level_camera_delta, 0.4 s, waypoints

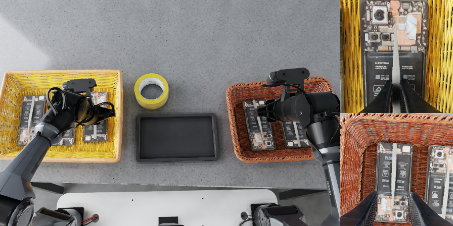R 286 713 280, -2 94 35, 99 -1 10, 34. L -218 815 293, -2 98 22, 100 1 8, 8. Camera 861, 1 94 35, 100 -1 0

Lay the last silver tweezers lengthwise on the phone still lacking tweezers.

R500500500500500500501 L500507497499500500495
